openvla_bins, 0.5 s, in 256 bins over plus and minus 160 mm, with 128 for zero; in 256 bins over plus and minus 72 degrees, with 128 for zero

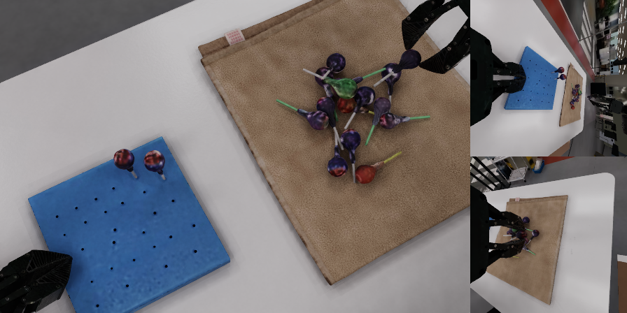R 238 -134 770, -32 37 88, 58 81 -13, 24. L -213 134 727, 52 -29 80, 73 63 -25, 0. Camera 745, 0 -41 -91

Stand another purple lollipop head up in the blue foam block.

54 137 75 162 128 98 0 128 128 128 128 127 128 0
